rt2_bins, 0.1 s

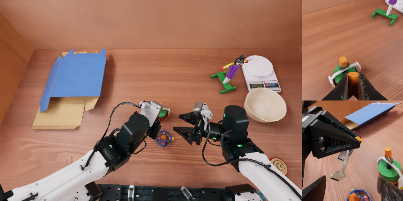R 244 -64 175, 31 91 -26, 86 -39 -34, 61. L 282 18 174, 75 -45 -48, -52 -86 -1, 12. Camera 49 6 752, 44 5 -90, 3 -100 -4

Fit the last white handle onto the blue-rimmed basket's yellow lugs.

0 128 128 128 128 128 128 83 129 125 138 116 109 132 255
